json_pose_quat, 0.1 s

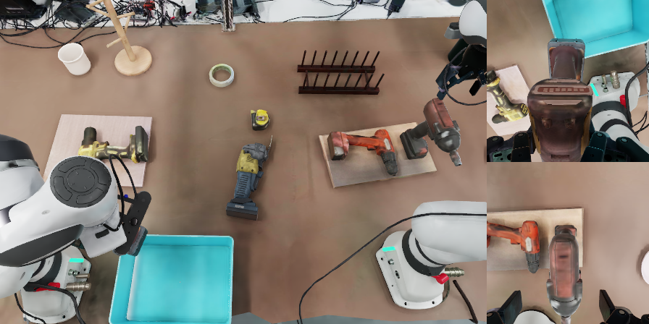R 383 -634 301, -19 -1 -98, 9 -100 0, 88. L 54 292 351, 12 34 -93, -95 32 -1, 53. Camera -155 -28 1072, 42 -1 -91, -4 -100 -1
{"right": {"position": [0.383, -0.634, 0.301], "rotation": [0.003, 0.994, 0.046, -0.096], "gripper": 0.088}, "left": {"position": [0.054, 0.292, 0.351], "rotation": [0.153, -0.572, 0.799, 0.106], "gripper": 0.053}}

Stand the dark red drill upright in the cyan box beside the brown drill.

{"left": {"position": [0.034, 0.290, 0.351], "rotation": [0.154, -0.599, 0.777, 0.116], "gripper": 0.013}}
